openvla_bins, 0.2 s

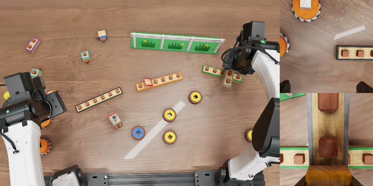R 345 -104 885, 7 3 100, 96 28 -8, 31. L -280 43 767, -3 -5 100, 90 -44 0, 57. Camera 903, 0 -33 -94

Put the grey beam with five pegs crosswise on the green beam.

125 126 132 128 128 128 0 128 128 128 128 128 128 158
